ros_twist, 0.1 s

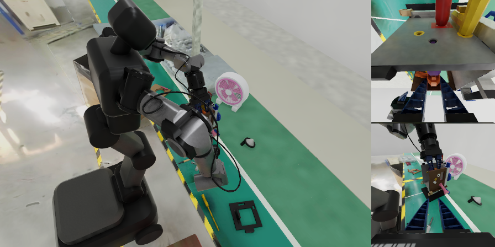R 274 -291 196, 38 86 -34, 92 -39 2, 23. L 370 -116 191, 5 -48 -87, 99 11 -1, 27. Camera -130 -892 1081, 31 62 -73, 90 -43 1

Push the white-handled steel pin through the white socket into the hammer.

right_twist: {linear: {x: 0.000, y: 0.000, z: 0.000}, angular: {x: 0.00, y: 0.00, z: 0.00}}
right_gripper: {position: 0.024}
left_twist: {linear: {x: -0.001, y: 0.011, z: -0.021}, angular: {x: 0.00, y: 0.00, z: 0.00}}
left_gripper: {position: 0.000}
